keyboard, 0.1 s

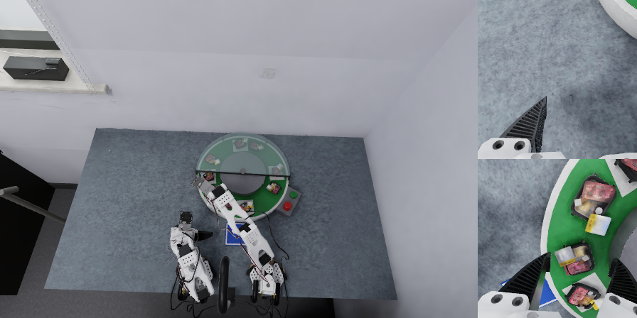R -50 898 299, -5 99 10, 54 -6 84, 58. L -172 933 215, -25 78 57, 96 28 5, 113. Camera 974, 2 89 46, 100 -2 0

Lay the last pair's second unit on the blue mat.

-
